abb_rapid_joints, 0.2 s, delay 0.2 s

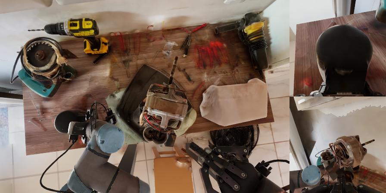R joints 105 -123 138 -169 -58 176, 308 63 415, 59 71 -38, 72 -68 -16, 0. L joints 62 -101 147 -124 -56 70, 347 438 68, 10 57 -82, 98 -18 0, 67. Camera 389 170 745, 10 -1 -99, -3 -100 0
T_ROB_R: MoveAbsJ [104.8,-123.3,138.2,-169.2,-57.6,176.1], vmax, fine, tool0;
T_ROB_R: g_MoveTo 0.2;
T_ROB_L: MoveAbsJ [62.2,-100.6,146.8,-123.8,-56.2,69.6], vmax, fine, tool0;
T_ROB_L: g_MoveTo 67.3;

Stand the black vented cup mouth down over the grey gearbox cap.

T_ROB_R: g_MoveTo 0.4;
T_ROB_L: MoveAbsJ [62.3,-100.0,147.1,-125.0,-56.2,69.6], vmax, fine, tool0;
T_ROB_L: g_MoveTo 87.5;
